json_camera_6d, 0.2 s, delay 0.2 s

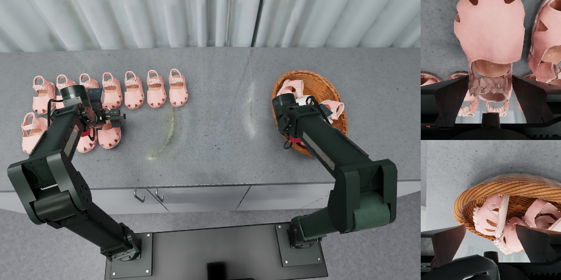R 324 -15 804, 62 11 78, -51 -70 50, 76. L -359 -71 859, -3 -8 100, -100 5 -3, 57. Camera 823, 0 -41 -91
{"right": {"position": [0.324, -0.015, 0.804], "rotation": [-0.603, 0.703, 0.377, -0.506, -0.703, 0.500], "gripper": 0.076}, "left": {"position": [-0.359, -0.071, 0.859], "rotation": [0.050, 0.995, 0.081, -0.998, 0.052, -0.028], "gripper": 0.057}}

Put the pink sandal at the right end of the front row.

{"right": {"position": [0.342, -0.014, 0.833], "rotation": [-0.600, 0.704, 0.381, -0.519, -0.704, 0.484], "gripper": 0.076}, "left": {"position": [-0.360, -0.069, 0.868], "rotation": [0.039, 0.995, 0.097, -0.999, 0.042, -0.026], "gripper": 0.051}}
